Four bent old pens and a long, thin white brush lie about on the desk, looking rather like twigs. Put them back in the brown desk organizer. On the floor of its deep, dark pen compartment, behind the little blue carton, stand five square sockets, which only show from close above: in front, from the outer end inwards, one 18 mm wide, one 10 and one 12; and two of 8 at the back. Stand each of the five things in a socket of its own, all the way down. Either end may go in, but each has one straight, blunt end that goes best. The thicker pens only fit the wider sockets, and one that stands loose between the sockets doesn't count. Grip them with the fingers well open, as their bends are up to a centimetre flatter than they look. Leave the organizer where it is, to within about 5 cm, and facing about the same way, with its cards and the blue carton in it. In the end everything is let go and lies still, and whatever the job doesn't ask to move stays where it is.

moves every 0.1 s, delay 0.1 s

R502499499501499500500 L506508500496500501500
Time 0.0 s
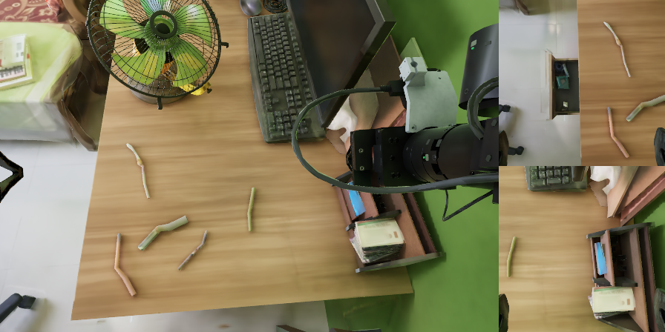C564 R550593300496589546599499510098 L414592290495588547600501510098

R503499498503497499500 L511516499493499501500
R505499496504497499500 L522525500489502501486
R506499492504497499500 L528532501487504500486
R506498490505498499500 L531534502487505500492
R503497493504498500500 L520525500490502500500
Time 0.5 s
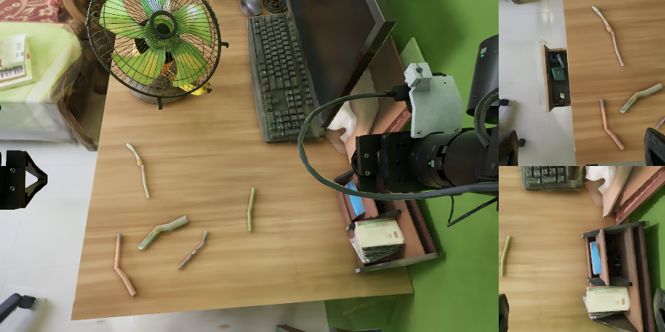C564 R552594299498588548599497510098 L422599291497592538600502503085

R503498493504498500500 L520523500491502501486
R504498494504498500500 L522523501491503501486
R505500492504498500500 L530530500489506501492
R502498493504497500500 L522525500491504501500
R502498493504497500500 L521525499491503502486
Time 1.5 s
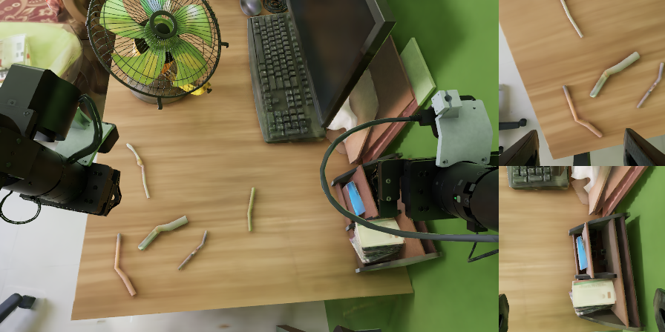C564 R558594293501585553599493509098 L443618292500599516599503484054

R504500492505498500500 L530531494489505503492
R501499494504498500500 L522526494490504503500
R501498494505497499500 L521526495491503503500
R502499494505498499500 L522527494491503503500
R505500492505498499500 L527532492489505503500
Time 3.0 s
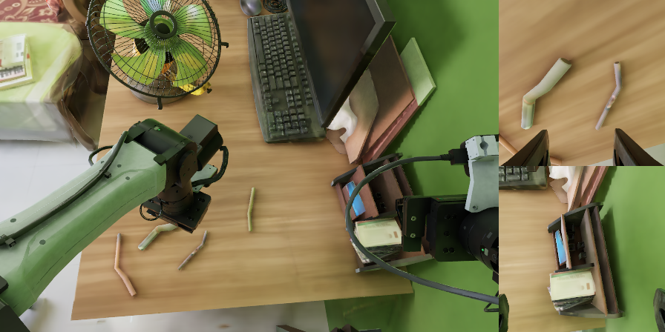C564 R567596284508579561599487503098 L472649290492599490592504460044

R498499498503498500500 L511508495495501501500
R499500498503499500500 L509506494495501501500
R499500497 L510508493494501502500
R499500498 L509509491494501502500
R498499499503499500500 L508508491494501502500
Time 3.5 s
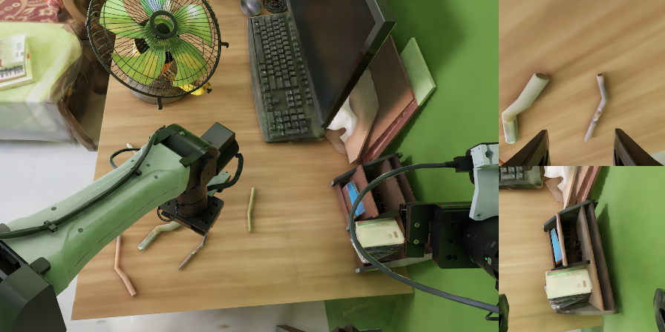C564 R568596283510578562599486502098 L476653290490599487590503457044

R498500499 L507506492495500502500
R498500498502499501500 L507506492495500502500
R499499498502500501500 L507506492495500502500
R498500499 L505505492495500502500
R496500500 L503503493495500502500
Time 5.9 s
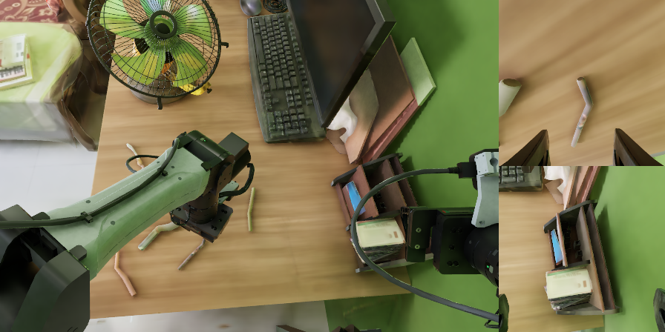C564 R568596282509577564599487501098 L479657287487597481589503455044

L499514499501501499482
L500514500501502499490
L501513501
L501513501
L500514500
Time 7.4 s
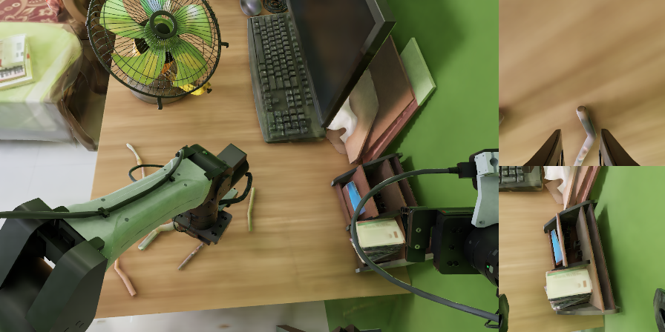C564 R568596282509577564599487501098 L479666286488598481589503455026

L499510498
L499510498
L499510498
L499510498
L499510499
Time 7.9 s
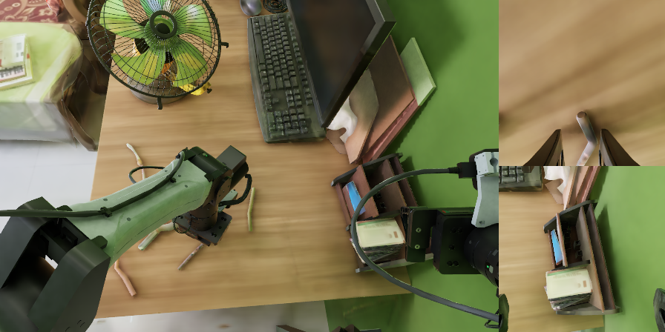C564 R568596282509577564599487501098 L479667286488598482589503455026

L499510499
L499510498
L498510498
L498511498
L500500500500500500500
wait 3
L500502500500500500484
L500503500500500500484
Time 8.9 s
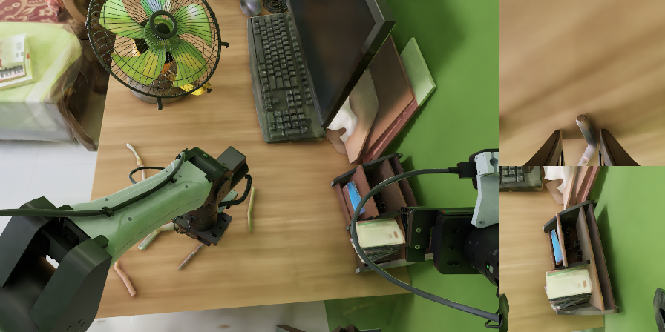C564 R568596282509577564599487501098 L479667286488598482589503455023

L499503499500500500481
L500502500500500500489
L500503500
L500503500
L500502500
L500502500
L500502500
L499502500
L500502500
L500502499
L500502500
L500502500
L499502500
L499502500
L500502499
L500502499
L500502500
L500498500
L500494500
L500487500
L500480500
L512477504503500494497
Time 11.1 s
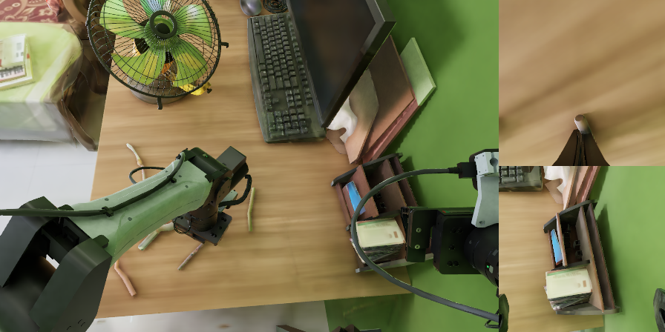C564 R568596282509577564599487501098 L478667286488597481589503455003

L526474509507501489497
L538469512511502484497
L547462516514503480497
L546459518515502480497
L547457520516502479497
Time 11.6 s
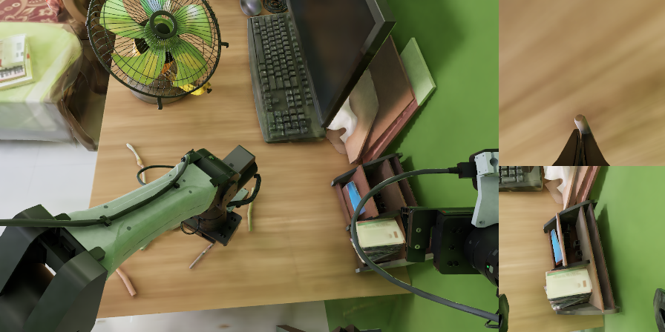C564 R568596282509577564599487501098 L487664287497599487588496453003

L547457520516502479497
L544459518515502480497
L550454520516503477497
L555448522518504475497
L562442523519505472497
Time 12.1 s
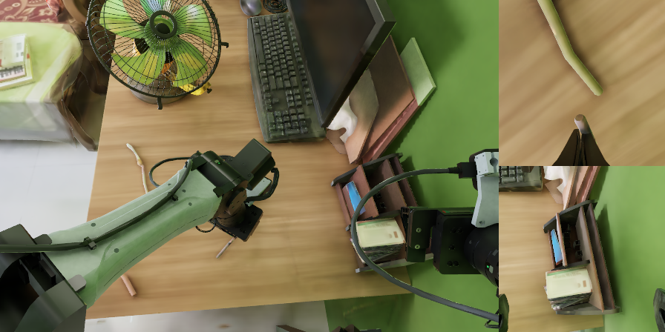C564 R568596282509577564599487501098 L499658291513599498585488449003

L549448519516503477497
L549446519517503476497
L551443519517504475497
L559436520519505471497
L548441516516504476497
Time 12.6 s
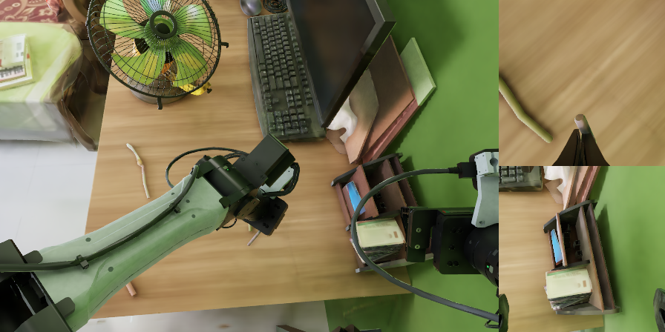C564 R568596282509577564599487501098 L516649296536593512578478442003

L550437516517504474497
L552432517518505473497
L543437515516504476497
L548432515518505474497
L551430515519505472497
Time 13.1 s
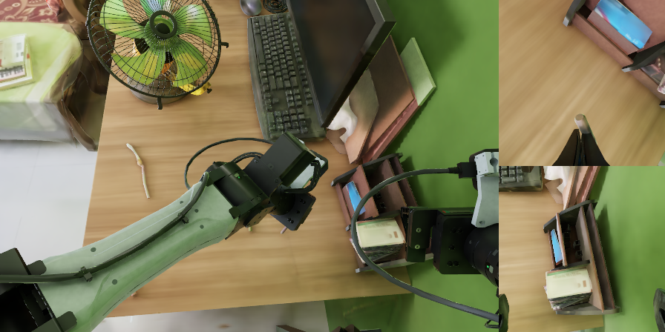C564 R568596282509577564599487501098 L531640299554582521570471434003

L542436513516504476497
L547433514517504474497
L550432515518504472497
L541441513515504476497
L543446512515504476497
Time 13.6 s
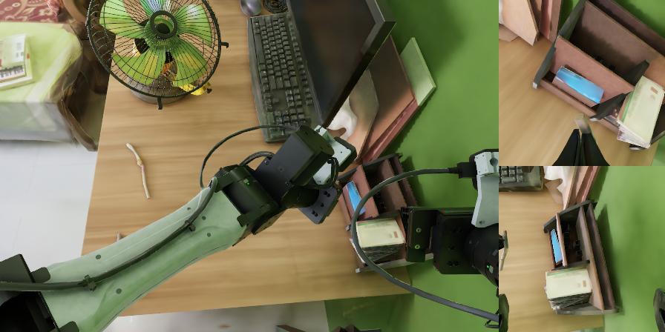C564 R568596282509577564599487501098 L544628302571565529560467427003

L544447512515504476497
L543448512515504476497
L544451510516505477497
L542454508516505478497
L539456508515505479497
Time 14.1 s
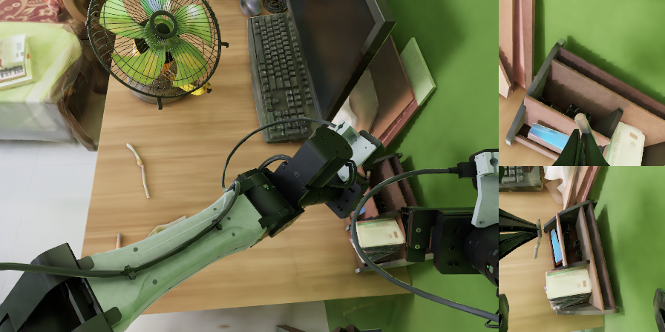C564 R568596282509577564599487501098 L557624305582548532551466421003

L531459506513504482497
L525462505511503485497
L521464505510502487497
L519466505509502488497
L517470504509502489497
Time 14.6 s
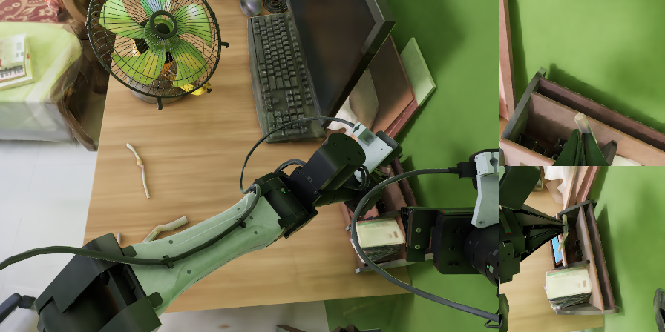C564 R568596282509577564599487501098 L566624307586539532545467417003

L516472504508502490497
L518474504508503490497
L518475504508503490497
L518477503508502490497
L515476501508502491497
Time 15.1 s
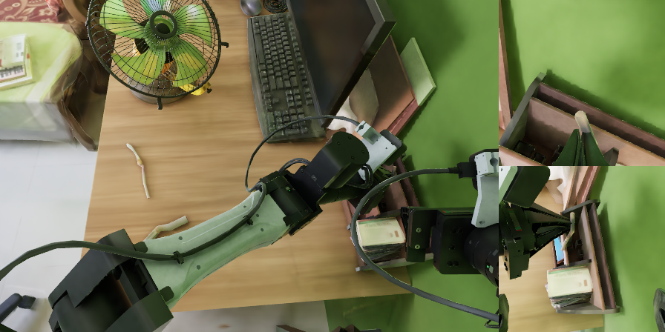C564 R568596282509577564599487501098 L568624308588537531544467416003

L513476501507502492497
L512476500507502492497
L512476500507502492497
L511476500507501492497
L511476500507501492497
L511476500507501492497
L511476500507501492497
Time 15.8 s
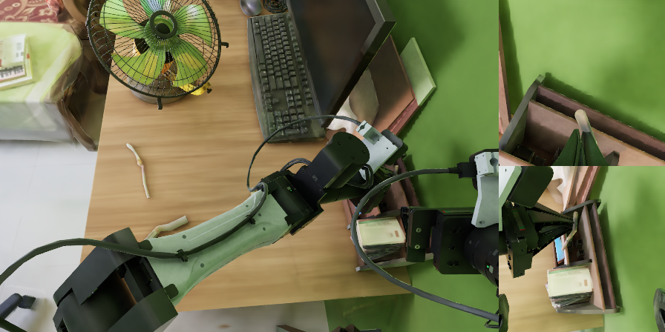C564 R568596282509577564599487501098 L569624308588535531543467416003

L510476500507501493497
L508477500506501493497
L506477499504501494497
L504479500503501495497
L502482500502501496497
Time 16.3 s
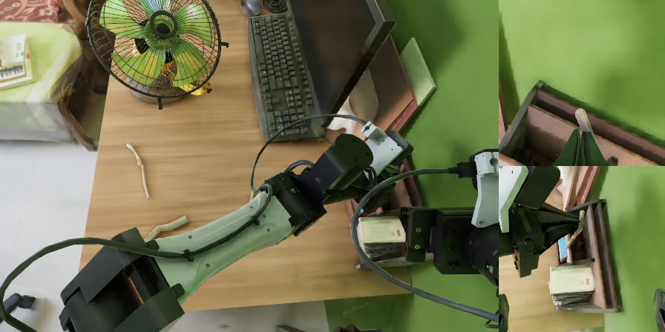C564 R568596282509577564599487501098 L571622308590531532541469414003

L499491501
L493506503498499503497
L492511504497499504497
L493511502497499504497
L494510501497499504497
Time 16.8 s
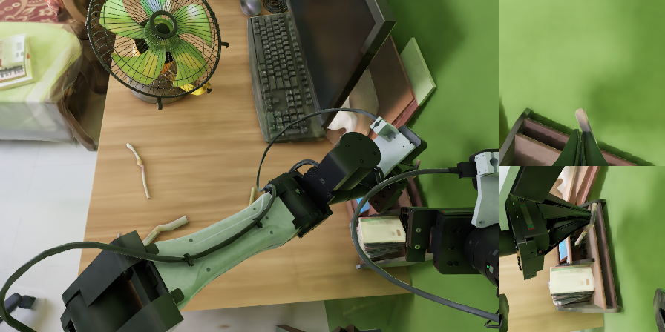C564 R568596282509577564599487501098 L574616307592524531538471412003

L494509501497499504497
L494506502498499503497
L496502502
L497497502
L499494500
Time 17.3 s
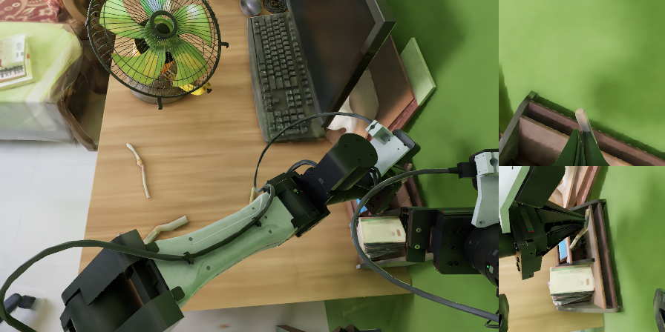C564 R568596282509577564599487501098 L572620308590529531540469413003

L500493500
L500493500
L500494500
L500495500
L501496500
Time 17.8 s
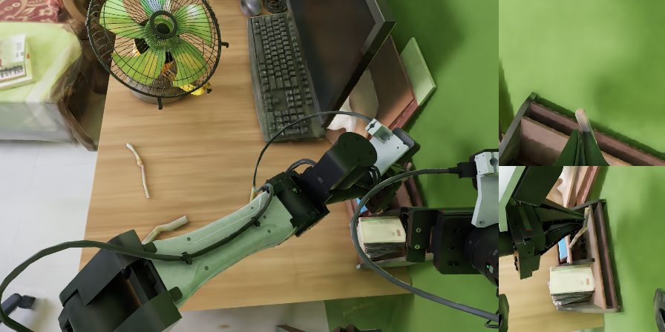C564 R568596282509577564599487501098 L572620308590529531540470413003

hold
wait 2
L513499501
L524498502
L523499502
L519516499501500498497
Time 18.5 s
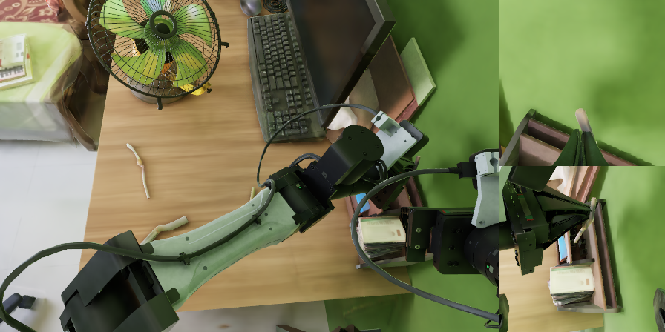C564 R568596282509577564599487501098 L574613309592524532539470413003

L512537495500500498497
L507546495501499495497
L504548496502499493497
L504538497502499494497
L505528498502499494497
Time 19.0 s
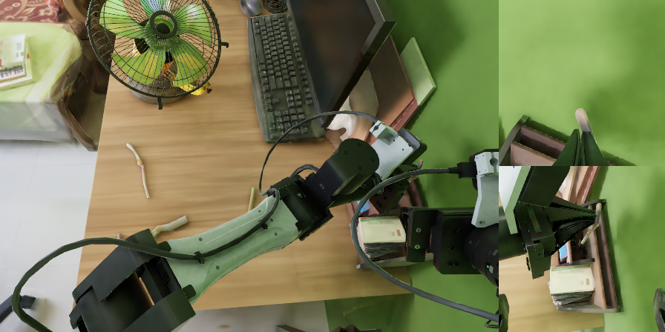C564 R568596282509577564599487501098 L576618308593518533537471412003

L506521497502499495497
L505523497502499496497
L506529496
L506532496
L505534496
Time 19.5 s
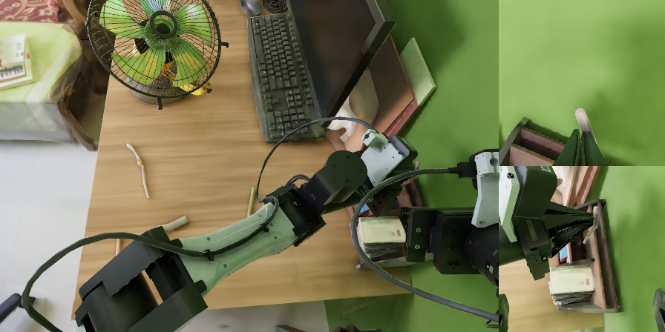C564 R568596282509577564599487501098 L575619308593510534536472411003

L505535496
L504537496
L505535496498500502497
L505534496498500503497
L505531496498500503497
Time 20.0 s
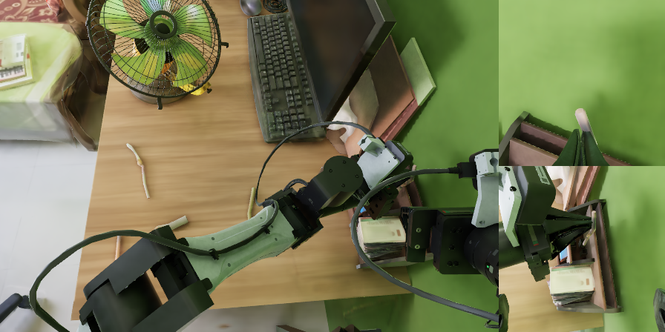C564 R568596282509577564599487501098 L575621307593509534535472411003

L505528496498500503497
L505529496498500503497
L505529496498500503497
L504527497498500503497
L502519498498500503497
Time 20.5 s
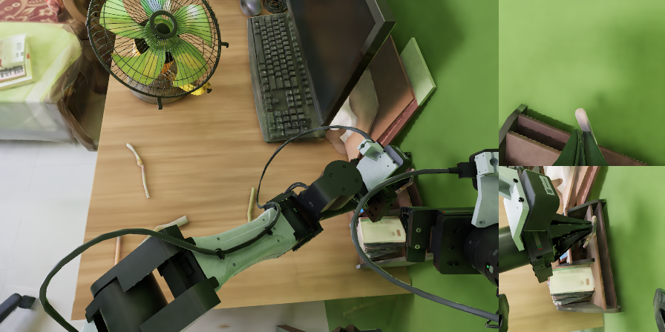C564 R568596282510577564599487501098 L576626307593510534536472411003

L500505500
L500495502
L500494501
L500494501
L500494501
L500494501
L500494501
L500495501
L500494501
L500495501
L500495501
L500495500
L500495500
L500495500
L500496500
L500496500
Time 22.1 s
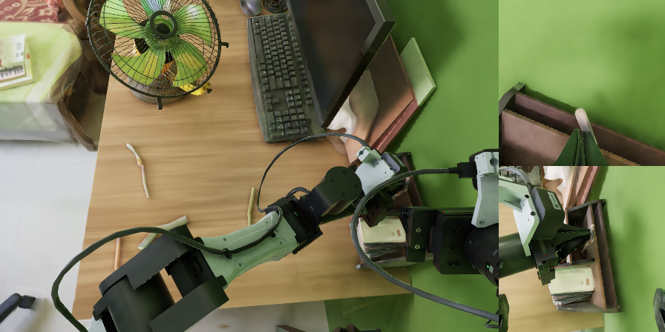C564 R568596282510577564599487501098 L577630306593513534536471411003

L500497500
L500497499
L500499500
L501502500
L501503500
L501504500
L500505501
L500506501
L500506500
L501507500
L501508500
L501509500
L501510501
L502511501
L502512501
L502513501
L502514501
L502514501
L502515501
L502515501
L502516501
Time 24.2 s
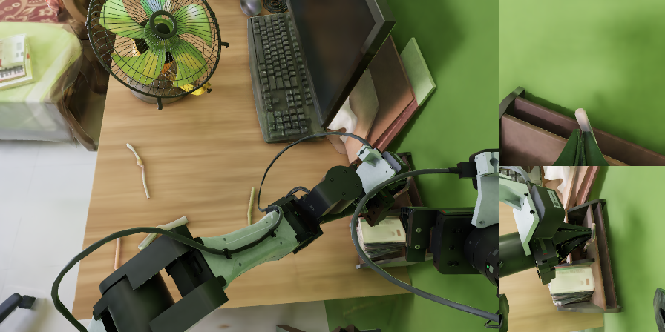C564 R568596282510577564599487501098 L577629306593512534536471411003

L502516501
L501514501
L500508500
L500503500
hold
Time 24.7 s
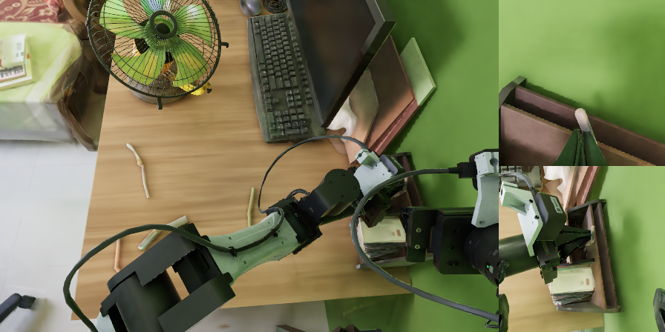C564 R568596282510577564599487501098 L577633307593512534536471411003

hold
L499502498503500499497
L498503496507500498497
L497504494509500497497
L496507492511500497497
L497509493509499498497
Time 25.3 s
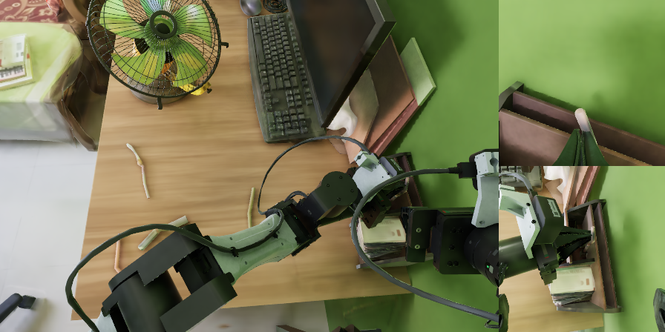C564 R568596282510577564599487501098 L577632306594507534535474410003

L498509495506499500497
L498508497504499501497
L498508498
L498508498
L498508498
